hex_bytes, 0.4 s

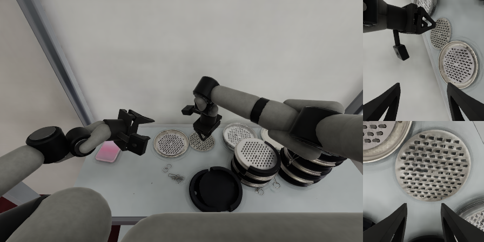R 110 549 467, 3 100 4, 62 -5 78, 39. L -92 413 373, 71 51 50, -26 84 -49, 55. Base. Camera 618, 2 71 71, 100 -2 0

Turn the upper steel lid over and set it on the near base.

67B8CC7938077FBB6EBE48767DB8777F9851A85805800800800
